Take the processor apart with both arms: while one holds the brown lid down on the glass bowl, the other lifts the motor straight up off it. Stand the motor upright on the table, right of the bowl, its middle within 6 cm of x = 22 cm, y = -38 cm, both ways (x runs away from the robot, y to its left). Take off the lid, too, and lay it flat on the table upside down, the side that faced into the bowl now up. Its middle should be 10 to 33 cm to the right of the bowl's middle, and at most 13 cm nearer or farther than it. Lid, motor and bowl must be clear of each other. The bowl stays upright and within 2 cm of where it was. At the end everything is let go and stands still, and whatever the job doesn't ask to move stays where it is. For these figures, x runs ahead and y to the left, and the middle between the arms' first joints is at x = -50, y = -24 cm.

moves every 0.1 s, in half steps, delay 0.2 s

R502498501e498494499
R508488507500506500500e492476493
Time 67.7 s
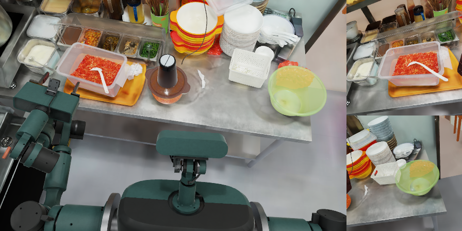C566 R636654303508534594594528482086e682669204 L414671356505538592594530482086e400704330

R514476515499514497500e484444491 L503502499
R517466523499518495500e475420490
R514460531500520493500e465402496
R507452543501522491500e457384507
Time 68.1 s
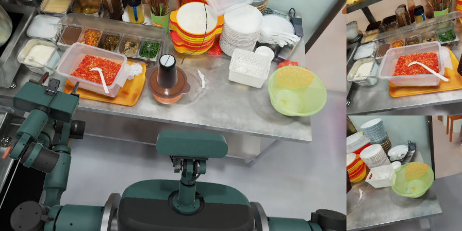C566 R639651306516535592593526474086e679660203 L414671356505538592594530482086e400704330

R494448559501520487500e443368527
R474448577499516481500e431360548
R449456593500510479500e417360572
R421470609501502478500e407370597
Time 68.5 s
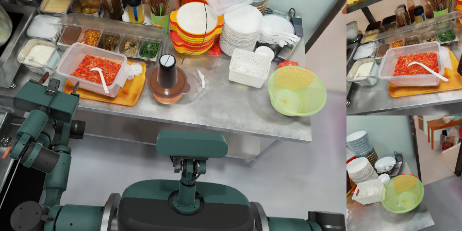C566 R639640317533533589590519460086e668635208 L415671356506538592594530482086e400704330

R391492622500494477500e397386618
R361518625499484478500e389406637
R337548623497476482500e384432645
R318578612492472486500e381458651
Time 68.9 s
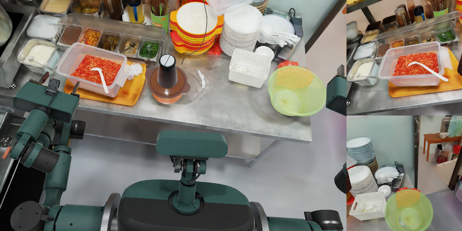C566 R620636341537526589592505460086e648609230 L415671356506538592594530482086e400704330

R305602593490468490500e380482648
R302620566489464496500e384504636
R307632539485464498500e393522621
R323630515484468500500e401532604
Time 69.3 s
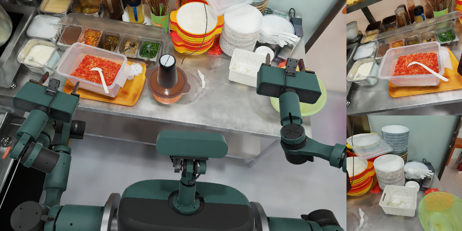C566 R580654364519529594598496481086e623601261 L415671356506538592594530482086e400704330

R344616498485472505500e415536583
R375596485487476506500e434534561
R407570481489482503500e454528540
R446540485495490501500e472516521
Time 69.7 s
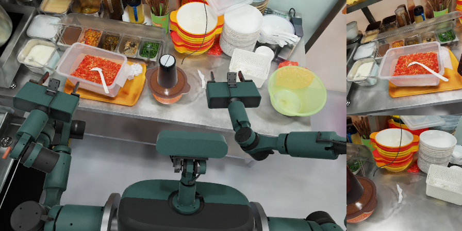C566 R544680366497539592600498504086e604607281 L415671356506538592594530482086e400704330

R481512496e490504506
R497500501
hold
hold
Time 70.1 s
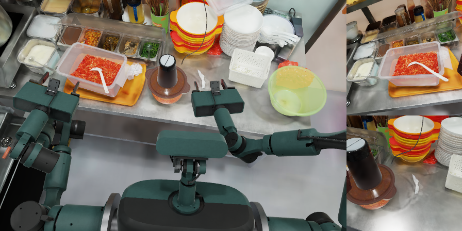C566 R534688364490542590599500511086e597611287 L415671356506538592594530482086e400704330

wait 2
R492502507498498499500e500504504
R473514526498496499500e488516521
R450528547496492500500e473534540
R429540563494488499500e464548551
R418548570496488500500e454562556
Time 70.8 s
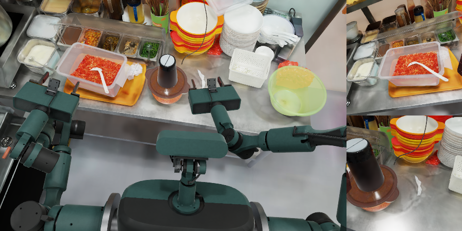C566 R530689369488543589599499513086e595614290 L415671356506538592594530482086e400704330

R411552566496488500500e449568556
R413552558496488500500e451570548
R424546548497488501500e457562538
R441536535499490502500e469550526
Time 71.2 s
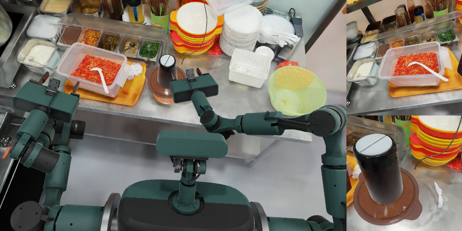C566 R513699383481546587597499523086e586626301 L415671356506538592594530482086e400704330

R466520519e480530514
R485508505e493512505
R497500501
hold
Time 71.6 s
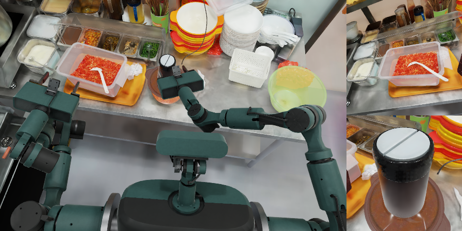C566 R502706389475547585596500528086e580636306 L415671356506538592594530482086e400704330

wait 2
L506502506499502502500e503504499
L522506522494508503500e505512499
L543514541488514505500e510522494
L561526558485520505500e514532492
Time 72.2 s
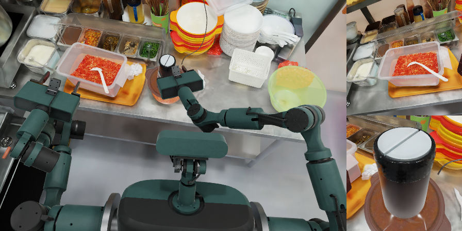C566 R502706390475547585596500528086e580636306 L416671358507539592593531480086e401705330

L576540576481526505500e517542487
L588558588477528503500e521546484
L595578592477530500500e523550481
L599596592477532496500e525554477
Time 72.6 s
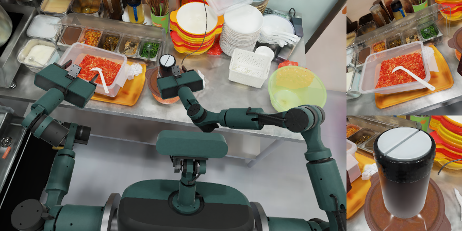C566 R502706390475547585596500528086e580636306 L430678372520551584587531461086e404712328

L599612589476530493500e527552474
L595626580477526491500e525550473
L587632569479522488500e523548472
L576632556482518487500e521544471
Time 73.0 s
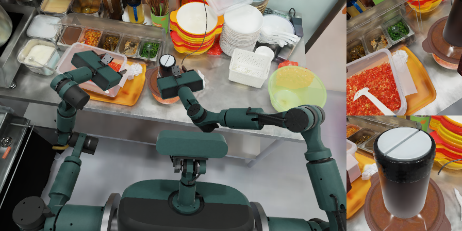C566 R502706390475547585596500528086e580636306 L452699393539563567576520438086e409722323

L564626541484512488500e518538473
L548608528487508490500e516530477
L534582517492506493500e513522482
L520548509496504495500e506512490
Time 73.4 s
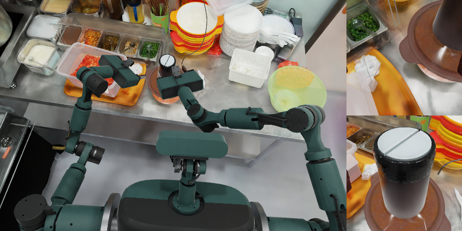C566 R502706390475547585596500528086e580636306 L467727404552567553568505427086e413731317

L508518502e502504497
hold
hold
hold
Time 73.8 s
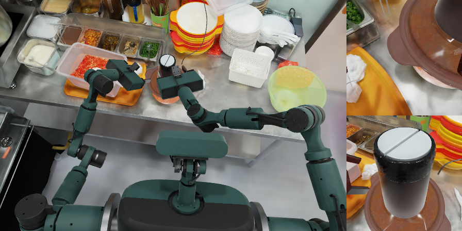C566 R502706390475547585596500528086e580636306 L470736406555567550567501425086e415734315

hold
R497504510 L509502501500500500485
R492508518 L518504501500500500485
R492510521 L521506500500500500479
R492510521 L521506500500500500483
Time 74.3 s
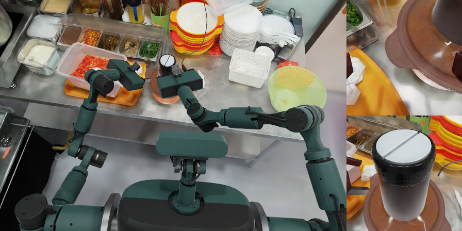C566 R501706391475546585596500528086e579637307 L472736406556567550566501425075e415734315

R492510521 L522506501500500500478
R492510518 L521506503500500500482
R496508511 L512504500500500500493
R497506510 L512502500500500500483
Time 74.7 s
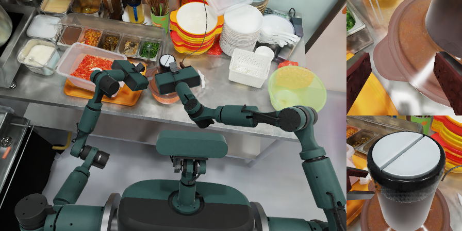C566 R499708396475546585596500528086e578641308 L476737406556566550566501425045e418734315

R495508513 L513504501499500502483
R495508513 L513504501500500500493
R496506511 L511504502500500500483
R497506510 L509506501500500500484
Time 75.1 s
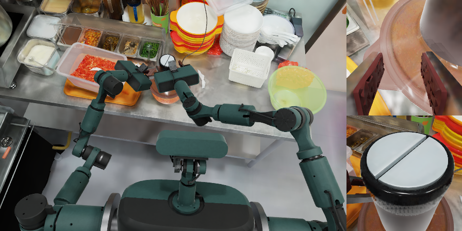C566 R499709398475546585596500528086e576643309 L479738406555567550566501425027e420734315

R497508510 L507506500500500500494
R497506510 L506506501
R498504508 L504506500
R498506508 L500506500
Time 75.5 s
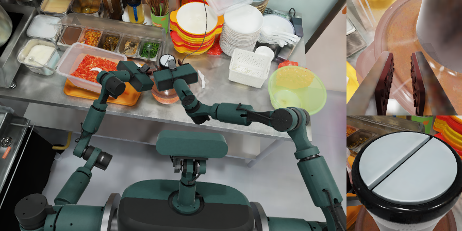C566 R498711401475547585596500528086e575646310 L481739407555567550566501425012e420734314

R496506507 L500506500
R497504505 L500506500
R499502506 L500506500
R499502506 L500504500
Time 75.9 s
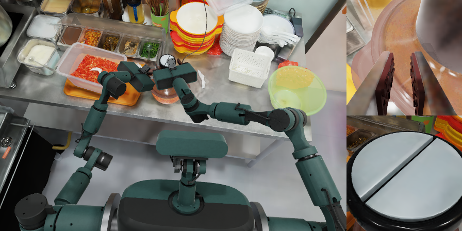C566 R497712402475547585596500528086e575647311 L481740407555567550566501425012e421734314

R498502503 L500502500
R499504502 L500504500500500500489
R498502503 L500504500500500500489
R498502503 L500504500
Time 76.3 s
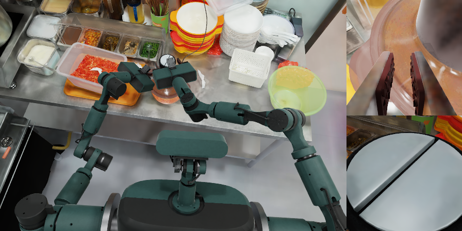C566 R497712403475547585596500528086e574648311 L481741407555567550566501425006e421735314

R498502503
R498504503 L500504500
R498504503 L500504500
R498502503 L500504500
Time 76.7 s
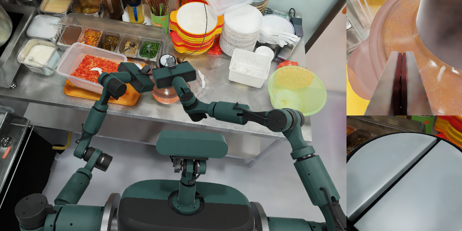C566 R497713404475547585596500528086e574649311 L481742407555567550566501425000e421735314

R500502504 L500504500
R500502504 L498504499
R498502503 L498504499
L500504500
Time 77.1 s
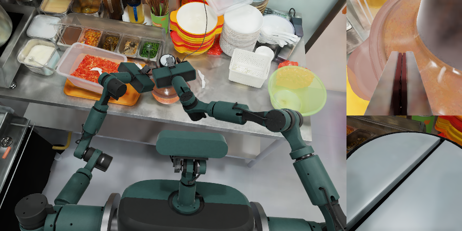C566 R497713405475547585596500528086e574650311 L482742407556566550566501425000e421735313

R500502500500498500460
R500502500500498500460
R502500501500500500460
R498500499500500500460
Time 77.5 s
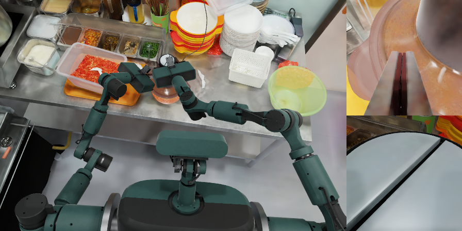C566 R496713406475547585596500528072e573651311 L482742407556566550566501425000e421735313

R500500500500500500460
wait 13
R500488500
R500476500
R499480502
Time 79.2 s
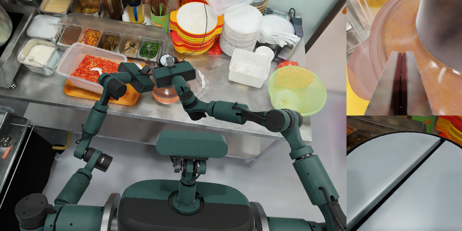C566 R496713405475547585596500528072e573650311 L482742407556566550566501425000e421735313

R499480502
R502474501
R502478501
R500480500
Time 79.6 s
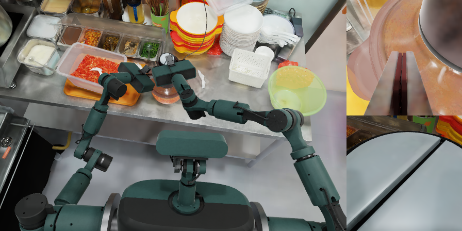C566 R496710405475548584596500529072e574648311 L482742407556566550566501425000e421735313

R500474500
R501478503
R501478503
R502474501
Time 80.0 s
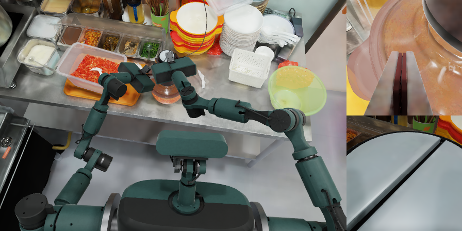C566 R496705405475548584596500529072e574646310 L482742407556566550566501425000e421735313

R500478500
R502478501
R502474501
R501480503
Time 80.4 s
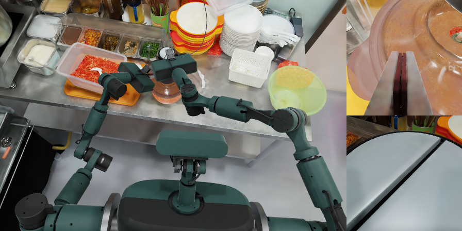C566 R496701405475548584596500529072e574644309 L482742407556566550566501425000e421735313

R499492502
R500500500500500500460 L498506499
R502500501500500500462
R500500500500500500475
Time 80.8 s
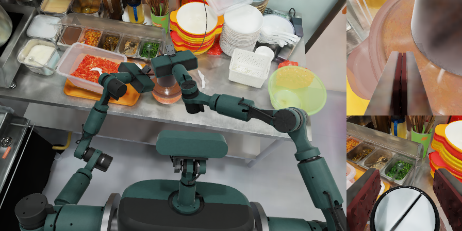C566 R496697406475546585596500529032e575642308 L482742407556566550566501425000e421735313

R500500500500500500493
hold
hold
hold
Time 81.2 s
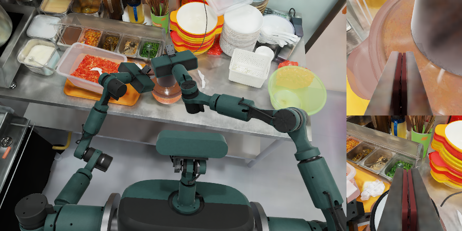C566 R496697406475546585596500529000e575642308 L482742407556566550566501425000e421735313

R498500499500500500540
R498500499500500500540
R500500500500500500540
R500500500500500500540
R500500500500500500537
R500500500500500500520
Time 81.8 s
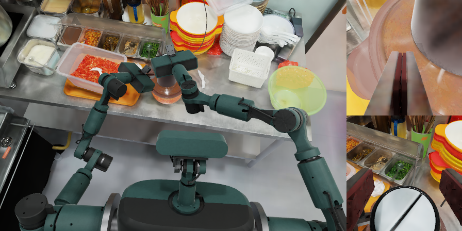C566 R496697406475546585596500529058e575642308 L482742407556566550566501425000e421735313

hold
hold
hold
hold
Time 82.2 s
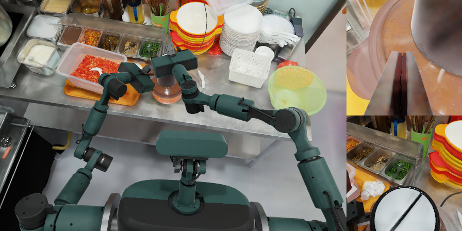C566 R496697406475546585596500529086e575642308 L482742407556566550566501425000e421735313

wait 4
R499512502
R499524502
R497516501
R497516501
R497522501
R497518501
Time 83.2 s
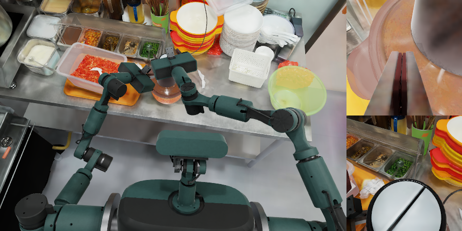C566 R496701406475547585596500528086e574644309 L482742407556566550566501425000e421735313

R499516502
R500518500
R500518500
R500516500
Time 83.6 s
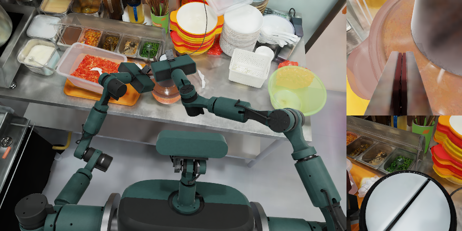C566 R496705406475547585596500528086e574646310 L482742407556566550566501425000e421735313

R500514500
R498512499
R500512500
R500510500
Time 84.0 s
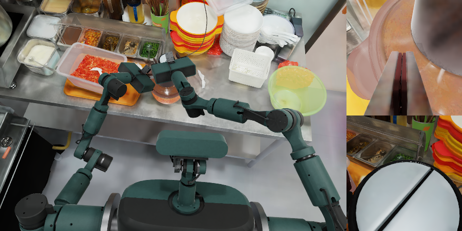C566 R496708406475547585596500528086e573648310 L482742407556566550566501425000e421735313

R500508500
R500510500
R500508500
R500506500
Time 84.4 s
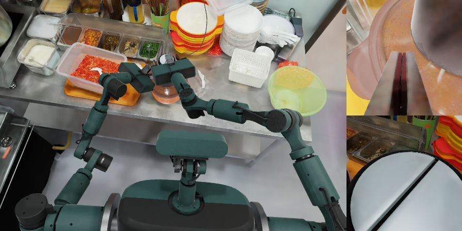C566 R496710406475547585596500528086e573649311 L482742407556566550566501425000e421735313

R500506500
R500506500
R500506500
R500506500
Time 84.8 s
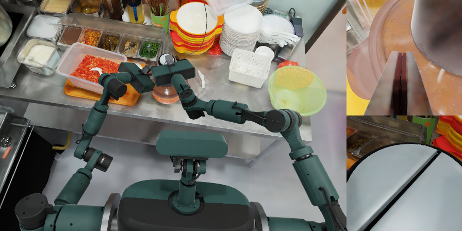C566 R496712406475547585596500528086e573650311 L482742407556566550566501425000e421735313

R498506499
R500506500
R500506500
R500506500
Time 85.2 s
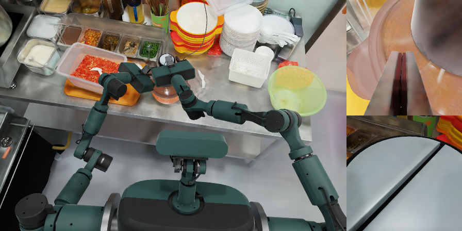C566 R496713406475547585596500529086e573651311 L482742407556566550566501425000e421735313

R500506500
R500506500
R500504500500500500460
R500500500500500500460
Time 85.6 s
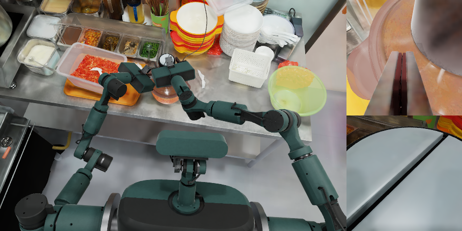C566 R496714406475547585596500529086e573651311 L482742407556566550566501425000e421735313

R500500500500500500460
R498500499500500500460
R500500500500500500460
hold
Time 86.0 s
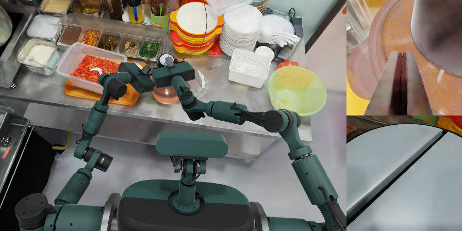C566 R496715406475547585596500528072e573652311 L482742407556566550566501425000e421735313

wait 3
R500492500
R500486500
R500484500
R499480502
R501488503
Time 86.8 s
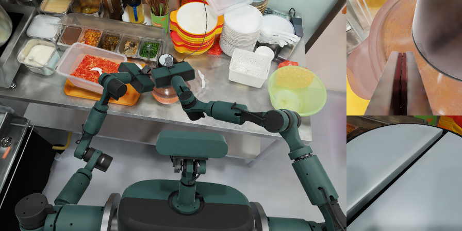C566 R495714405475548584596500529072e573651311 L482742407556566550566501425000e421735313

R502496501
hold
hold
hold
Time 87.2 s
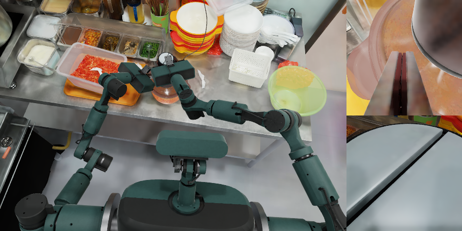C566 R495712406475548584596500529072e573650311 L482742407556566550566501425000e421735313

R502486501
R500474500
R500480500
R500482500
R500476500
R500480500
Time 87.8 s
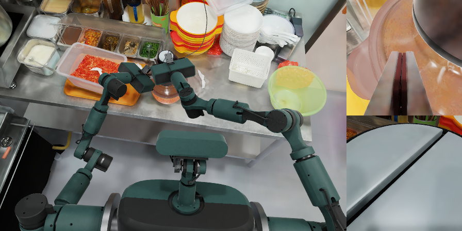C566 R495708405475547584596500529072e573648310 L482742407556566550566501425000e421735313

R502480501
R502474501
R500480500
R500480500
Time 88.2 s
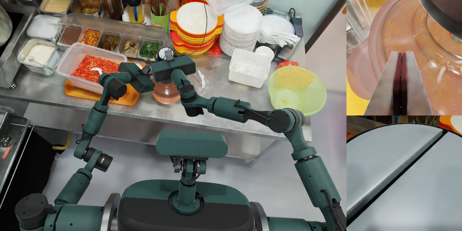C566 R495703406475548584596500529072e574646309 L482742407556566550566501425000e421735313

R500474500
R499480502
R499494502
hold
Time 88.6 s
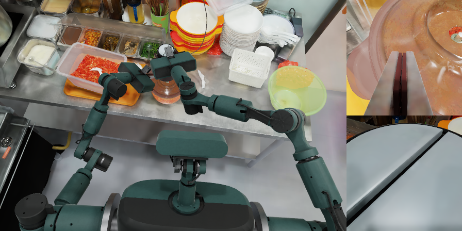C566 R495699406475547584596500529072e574643308 L482742407556566550566501425000e421735313

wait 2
R513500505e505494499
R545500519503504499490e515482497
R588500535504510498490e527470493
R631500548503514495490e538460487
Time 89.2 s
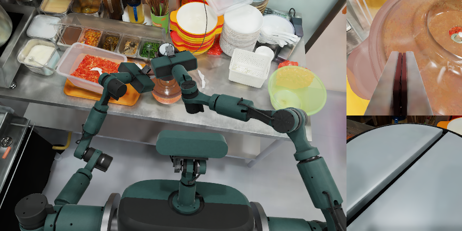C566 R498698407475547585596500528072e575642308 L482742407556566550566501425000e421735313

R666500552502520497490e544454484
R687498548500524500490e546452480
R689496537497524501490e544456479
R660492523497522501490e536466482
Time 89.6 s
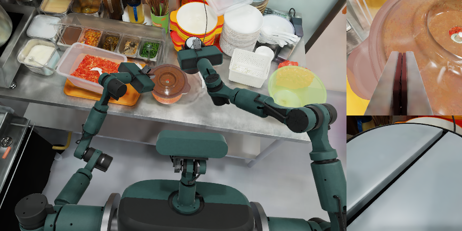C566 R528699416487547587599498516072e583634305 L482742407556566550566501425000e421735313

R600494511499514502490e523480488
R536496505e509492496
R506498501
hold
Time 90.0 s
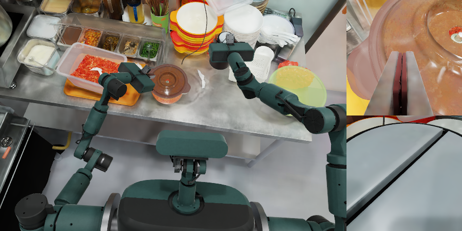C566 R556699421498548588600500503073e589628302 L482742407556566550566501425000e421735313

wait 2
R499512509e503512511
R495550529e510546538
R494596550499498502490e516586565
R504630558e521616572
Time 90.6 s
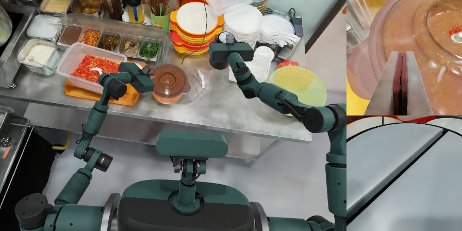C566 R555701423497548588600500503073e590631305 L482742407556566550566501425000e421735313

R517642551e522628566
R523630536499502497490e519614548
R519586520e510576527
R508534507e504528509
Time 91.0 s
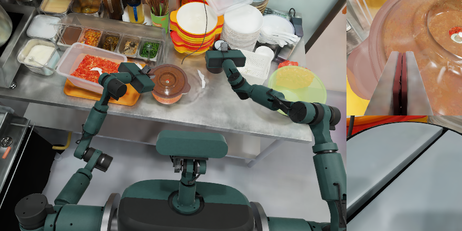C566 R557727434497548588600500504073e594652318 L482742407556566550566501425000e421735313

R502506501
hold
hold
hold
